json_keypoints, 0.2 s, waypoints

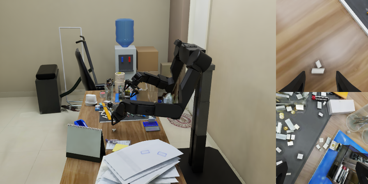R 446 -228 101, 57 0 -82, 48 -81 33, 99. L 558 230 61, 41 -27 -87, -56 -83 -1, 44. Camera 533 1733 824, -8 -94 -34, -100 9 0
{"right": {"points": [378.1, -228.4, 199.8, 417.4, -179.6, 81.3, 475.1, -276.2, 120.7]}, "left": {"points": [508.5, 262.4, 164.9, 540.4, 203.3, 60.5, 575.9, 256.3, 60.8]}}

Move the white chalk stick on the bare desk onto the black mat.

{"left": {"points": [514.9, 262.8, 159.5, 545.2, 203.1, 54.8, 581.4, 255.9, 54.8]}}
